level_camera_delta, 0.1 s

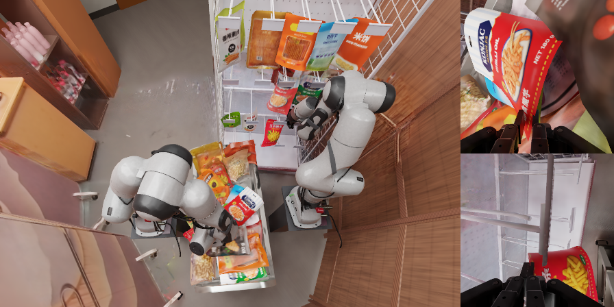R 373 1165 771, -10 95 31, -1 31 -95, 2. L -30 1222 201, 29 80 53, -39 61 -69, 14. Camera 1275, 1 91 42, 100 -1 0

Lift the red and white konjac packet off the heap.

R503500510502503503499 L500500500500500500487
